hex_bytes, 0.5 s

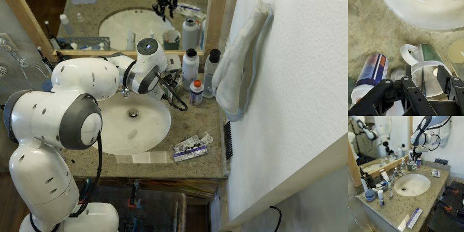R -41 1024 681, 14 97 21, -81 -1 58, 41. Camera 1186, 0 89 46, 100 1 0

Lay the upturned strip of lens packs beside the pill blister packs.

A8B57D8BF8878FD98F705
